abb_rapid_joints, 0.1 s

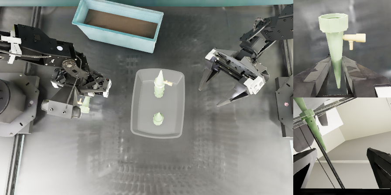R joints -41 5 53 81 76 61, 11 -151 143, -71 63 -30, -69 -58 44, 63. L joints 13 0 42 -12 54 120, 27 203 57, -19 6 -98, 18 98 3, 11. Camera -133 1 686, 23 4 -97, 2 -100 -3
T_ROB_R: MoveAbsJ [-41.0,4.5,52.5,81.4,75.6,61.2], vmax, fine, tool0;
T_ROB_R: g_MoveTo 63.4;
T_ROB_L: MoveAbsJ [13.3,0.0,41.6,-11.5,54.5,120.2], vmax, fine, tool0;
T_ROB_L: g_MoveTo 10.5;

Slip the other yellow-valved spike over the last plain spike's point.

T_ROB_R: g_MoveTo 64.4;
T_ROB_L: MoveAbsJ [2.1,-1.6,32.4,4.1,60.3,110.0], vmax, fine, tool0;
T_ROB_L: g_MoveTo 0.0;
